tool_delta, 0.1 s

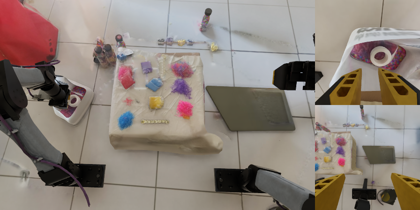R 359 422 212, -2 89 45, 100 3 -1, 93. L -446 831 287, -8 100 -4, 4 5 100, 30. Camera 962, 0 95 31, 100 0 0

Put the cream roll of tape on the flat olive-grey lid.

R500500500 L503510525496502501499
